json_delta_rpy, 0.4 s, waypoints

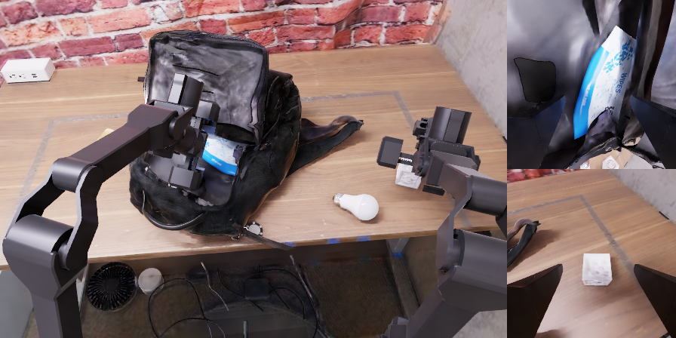R 409 -431 115, 70 -30 -65, -40 -91 -1, 86. L 471 40 127, 52 -23 -82, 75 -33 57, 79. Camera -120 -25 739, 65 -4 -76, -9 -100 -2

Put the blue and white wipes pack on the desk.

{"right": {"position": {"x": 1.5, "y": -0.8, "z": 4.0}, "rotation": {"roll": -0.2, "pitch": -0.5, "yaw": -0.1}, "grip": 0.99}, "left": {"position": {"x": 13.2, "y": -10.1, "z": -10.5}, "rotation": {"roll": -0.3, "pitch": 0.7, "yaw": -4.0}, "grip": 0.86}}
